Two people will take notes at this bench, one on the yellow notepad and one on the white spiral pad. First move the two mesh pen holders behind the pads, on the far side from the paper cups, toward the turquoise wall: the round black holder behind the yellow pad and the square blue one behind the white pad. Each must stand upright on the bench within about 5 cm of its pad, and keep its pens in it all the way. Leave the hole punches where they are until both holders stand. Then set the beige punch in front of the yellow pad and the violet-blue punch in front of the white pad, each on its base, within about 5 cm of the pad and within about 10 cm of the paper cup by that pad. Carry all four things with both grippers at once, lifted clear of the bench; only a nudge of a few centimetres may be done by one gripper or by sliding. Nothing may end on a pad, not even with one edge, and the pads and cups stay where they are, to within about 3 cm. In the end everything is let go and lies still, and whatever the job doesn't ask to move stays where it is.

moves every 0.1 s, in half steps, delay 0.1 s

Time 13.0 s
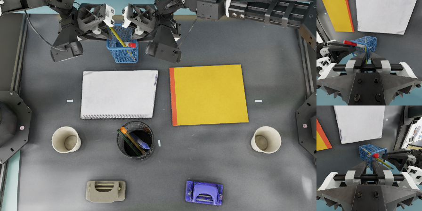C574 R478674346441581496419441497012 L463672347546589502411546502008

R498516501500500500490 L503522498
R501518502 L502518496
R499510498 L501514494
R501510497 L505514492
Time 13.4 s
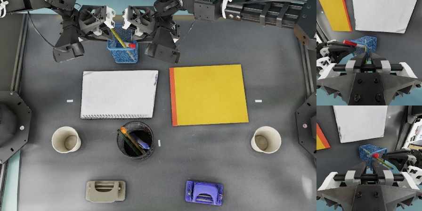C574 R477677347441581497419441497012 L463675349546589502411546503008

R502512496 L505516490
R502512496 L505516490
R504508495 L504514488
R504504495 L506506487
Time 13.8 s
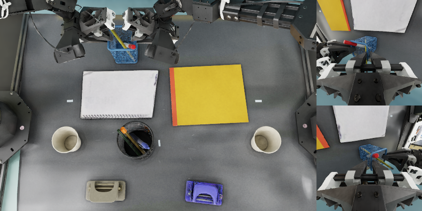C574 R477680348441581497419441497012 L463677349546589503411546503008

R503500493 L506506487
R502500492498500501522 L506506487496500498527
R505502492498500501522 L505506485494502499527
R505500492500500500517 L503506486496502500519
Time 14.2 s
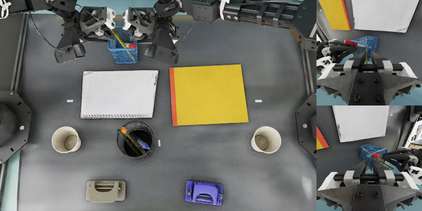C574 R477680348441581497419441498024 L463677349548588503412548502022

R503494493 L498510485
R501492494 L496508490
R500490493 L496508493
R500488496 L498504497
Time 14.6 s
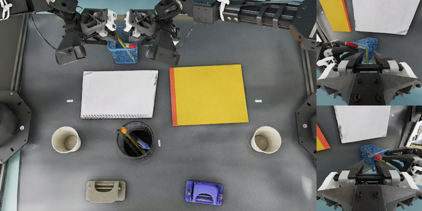C574 R478682347442581497419442498033 L464678348548588502412547502033

R498488497
R497486499
R500490500
R499490503
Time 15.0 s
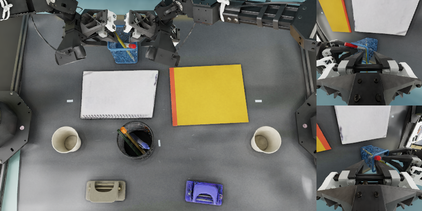C574 R478681347442581497419442498033 L464678348547588501412547502033

hold
hold
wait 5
R504490500 L497490502
R510484501 L491482501
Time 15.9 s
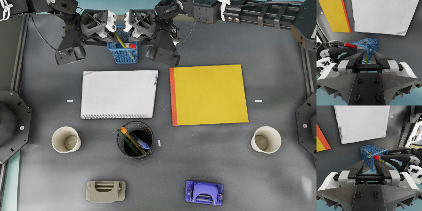C574 R478680347441581497419441497033 L464678347547588501412547502033

R526466500 L479460501
R539454502 L470438505
R543450494499498498500 L466430498502494496500
R546450490499496498500 L466434488503492498500
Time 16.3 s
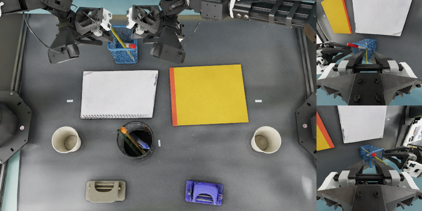C574 R481673345441580497420441496033 L460673346546589500411546502033

R537474469500490496500 L482454460503488498500
R528488454500486496500 L496470437503484498500
R520498452500486496500 L506480430503486498500
R515504441500484496500 L510484425503488498500
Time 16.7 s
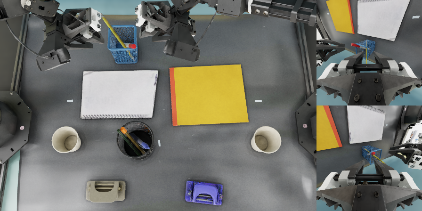C574 R487666341442581494419441492033 L457666338546589504412546494033

R512506433500480496500 L508488426503486498500
R511508432500480496500 L512488424505486497500
R509508454498488497500 L509492450505492497500
R508510452498486497500 L509492450505492497500
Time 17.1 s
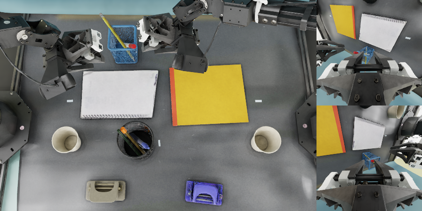C574 R488665331443582489420442483033 L459665324546589508413546485033

R510510449500484496500 L509492443503486498500
R512508436500482496500 L513492423503486498500
R510510451500486496500 L511492446504494500500
R510512451499486494500 L511490450506494499500
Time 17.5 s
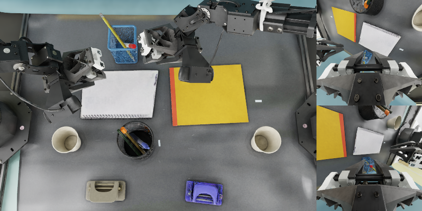C574 R490664322445582484421443476033 L460665313545589512414546477033

R513512449499484494500 L511492446505488497500
R513510438500482496500 L515490422505488497500
R509510454500486496500 L511490446505494497500
R510512451499486494500 L513490449504494500500
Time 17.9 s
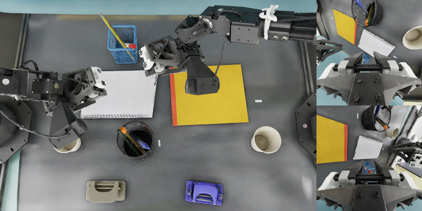C574 R491664315448583480423444470033 L461665304543589516417546469033

R512514448499484494500 L517488444503488498500
R514512439501482494500 L523486424502488496500
R510514451500486496500 L519488443505494497500
R511512453500486496500 L521486447505492497500
